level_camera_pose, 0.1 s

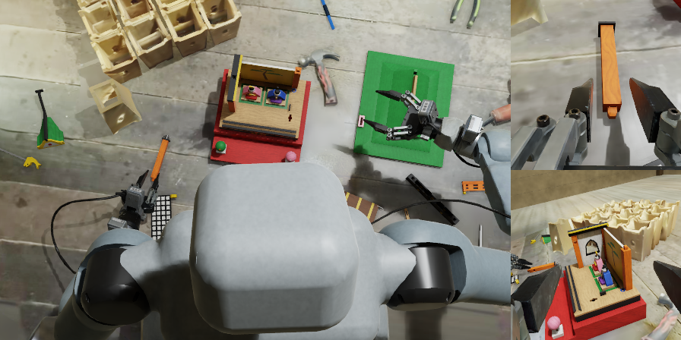R 276 1247 365, -90 19 40, 43 9 90, 80. L -288 1511 243, 26 47 84, 96 -2 -28, 31. Camera 1544, 0 99 17, 100 0 0
R569812341410519540543509590080 L428878311526547584596498472031

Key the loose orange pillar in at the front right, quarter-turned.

R569812341410519540542509590080 L428878312526547584596498472032
